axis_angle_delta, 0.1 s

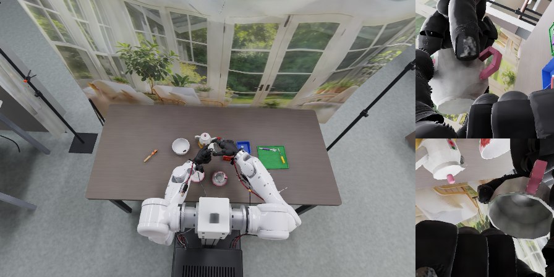R 459 -16 204, -8 94 -32, -98 -13 -15, 56, tips -6 -105 202, 2 -180 198, -3 -123 118, 10 -123 107, 24 -121 99. L 443 -11 205, 24 -75 62, 65 -35 -68, 56, tips -37 105 201, -32 175 200, -28 122 116, -12 121 111, 6 120 103. Camera -155 36 1408, 49 -1 -87, 2 -100 2

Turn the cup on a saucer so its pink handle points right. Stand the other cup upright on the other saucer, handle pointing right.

right rotation: -0.76 -0.32 -0.57 0.1; gripper: 1.3; thumb: 0.0 0.0 0.0; index: 0.0 0.0 0.0
left position: 0.0 0.0 0.0; gripper: 7.8; thumb: -1.2 -0.9 0.0; index: -0.9 1.1 0.1; little: 0.0 0.0 0.0
